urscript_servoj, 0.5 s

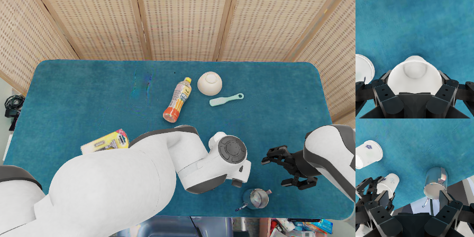R joints -2 -17 -22 -154 17 121 -39, 330 -317 176, -10 43 -90, -66 -70 -27, 85. L joints -17 20 -30 -133 19 149 0, 343 -140 59, -1 0 -100, -95 30 0, 70. Camera 214 -22 867, 39 3 -92, 4 -100 -1
servoj([-0.0420, -0.2942, -0.3795, -2.6792, 0.3022, 2.1122, -0.6727]) # right
rq_move(1) # right
servoj([-0.3009, 0.3571, -0.5158, -2.3212, 0.3391, 2.6090, 0.0053]) # left
rq_move(46) # left

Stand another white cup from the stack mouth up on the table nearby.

servoj([-0.1309, -0.4702, -0.2805, -2.8138, 0.0267, 2.1266, -0.5772]) # right
servoj([-0.3009, 0.3571, -0.5150, -2.3212, 0.3391, 2.6095, 0.0053]) # left
